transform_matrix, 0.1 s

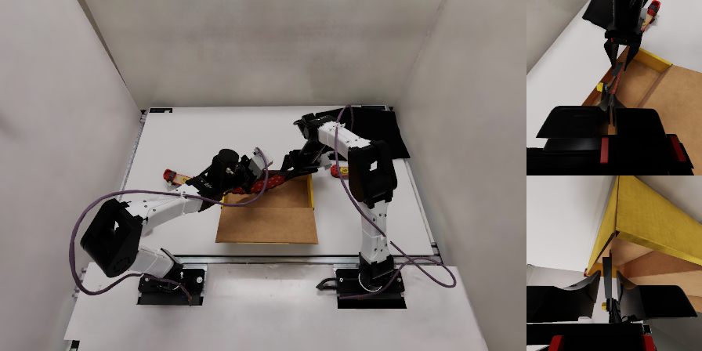R 355 -62 83, -9 37 -92, -93 -35 -5, 28. L 305 35 159, 60 -66 -44, -79 -59 -19, 2. Camera -209 2 946, 54 2 -84, 1 -100 -2
right matrix: 0.344 -0.935 -0.089 0.355 -0.860 -0.351 0.371 -0.062 -0.378 -0.051 -0.924 0.083; gripper: 0.028
left matrix: 0.131 -0.786 0.604 0.305 -0.466 -0.587 -0.662 0.035 0.875 -0.195 -0.443 0.159; gripper: 0.002

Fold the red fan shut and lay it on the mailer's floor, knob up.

right matrix: 0.356 -0.931 -0.077 0.357 -0.858 -0.358 0.369 -0.062 -0.371 -0.065 -0.926 0.086
left matrix: 0.131 -0.785 0.605 0.305 -0.465 -0.588 -0.662 0.035 0.875 -0.195 -0.442 0.159; gripper: 0.000
